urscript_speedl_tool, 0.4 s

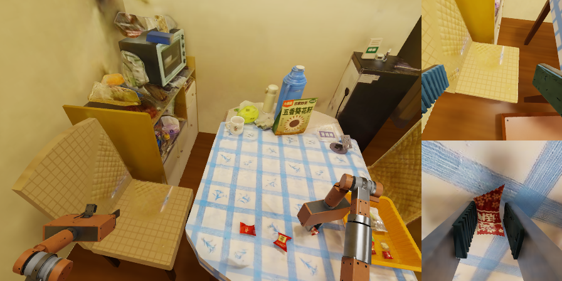R 399 775 356, -1 100 -1, 98 1 19, 27. L -377 665 350, 1 68 73, 100 0 -1, 88. Base. Camera 791, 0 67 74, 100 0 0

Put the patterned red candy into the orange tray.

speedl(in_tool([-0.005, -0.012, -0.101, 0.03, -0.01, 0.01]), a=5) # right
rq_move(196) # right
speedl(in_tool([0.000, 0.000, 0.000, 0.00, 0.00, 0.00]), a=5) # left
rq_move(0) # left
set_base([0.000, 0.000, 0.000])
